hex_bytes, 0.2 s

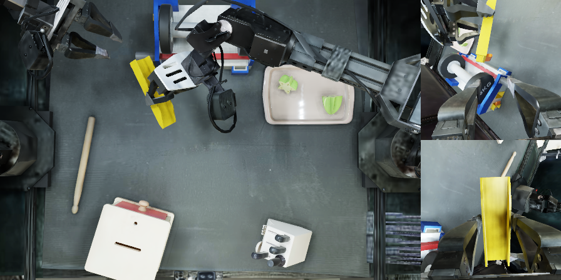R -94 668 104, -58 70 -43, -57 -72 -39, 40. L -182 649 199, 74 60 -30, -66 59 -46, 39. Camera 854, 1 100 3, 100 -1 0

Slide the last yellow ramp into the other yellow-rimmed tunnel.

8008008008008008008C49047968157B08609BE572
